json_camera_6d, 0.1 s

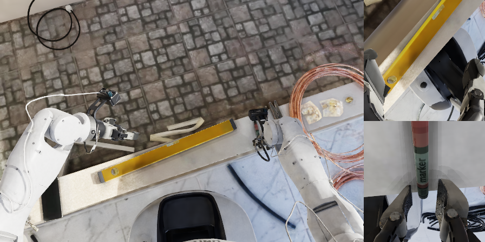R 317 91 1094, 0 23 97, 99 -16 4, 29. L -186 35 898, 52 9 85, 82 24 -52, 94. Camera 1099, 0 -23 -97
{"right": {"position": [0.317, 0.091, 1.094], "rotation": [-0.167, -0.959, 0.227, 0.986, -0.162, 0.040], "gripper": 0.029}, "left": {"position": [-0.186, 0.035, 0.898], "rotation": [0.253, -0.966, -0.057, 0.818, 0.245, -0.520], "gripper": 0.094}}

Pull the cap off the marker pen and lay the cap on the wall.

{"right": {"position": [0.316, 0.091, 1.095], "rotation": [-0.168, -0.959, 0.227, 0.986, -0.164, 0.039], "gripper": 0.000}, "left": {"position": [-0.186, 0.034, 0.898], "rotation": [0.251, -0.966, -0.058, 0.818, 0.244, -0.520], "gripper": 0.094}}
